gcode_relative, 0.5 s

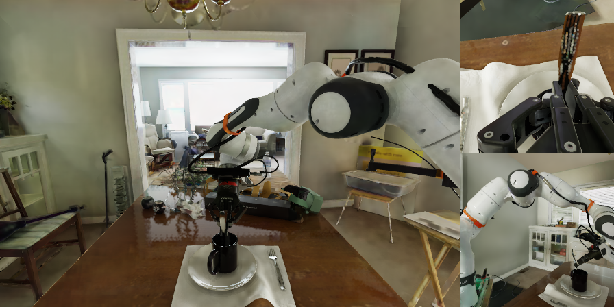R 586 -8 154, -38 62 -68, 86 51 -1, 12. Camera 197 445 514, 61 -77 -20, -78 -62 -1

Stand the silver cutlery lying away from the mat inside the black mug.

G91 G1 X-0.8 Y0.1 Z-0.9 A0.0 B0.0 C0.0 S0.5
